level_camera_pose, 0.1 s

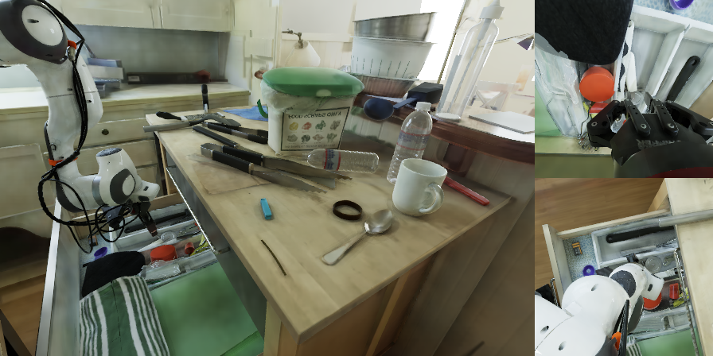R -396 649 761, 15 98 16, -64 -3 77, 34. Camera 312, 2 48 88, 100 -4 0
R401662440515598516436497577034

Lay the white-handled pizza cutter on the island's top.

R404668442515598515436498577035
